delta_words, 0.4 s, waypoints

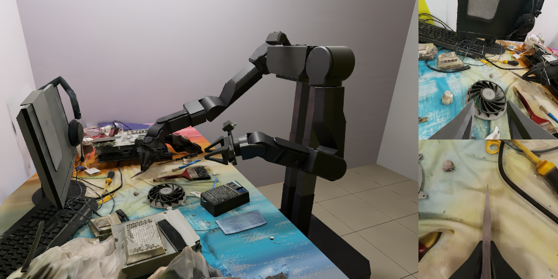R -286 510 1023, -26 74 -63, -90 5 43, 8. L -4 345 807, -97 23 6, 0 -27 96, 35. Camera 548, 0 34 94, 100 0 0

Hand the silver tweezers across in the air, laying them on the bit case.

R right 54 up 105 near 8 tipnear 26 ccw 5 tipright 3 close 8 L left 26 up 18 away 34 tipaway 13 cw 19 tipleft 9 open 1
